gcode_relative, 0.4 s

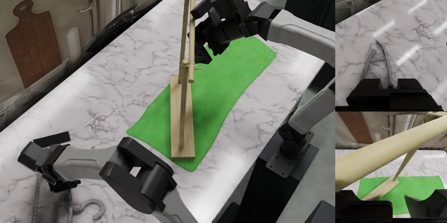R 336 -219 226, 73 0 -69, 1 -100 2, 74. L 452 276 13, 41 -29 -86, -58 -82 0, 8. Camera -77 499 1021, 37 -48 -80, -79 -61 0

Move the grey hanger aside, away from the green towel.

T1 G91 G1 X0.0 Y0.0 Z0.0 A0.0 B0.0 C0.0 S72.9
T2 G91 G1 X0.0 Y0.0 Z0.0 A0.0 B0.0 C0.0 S0.0
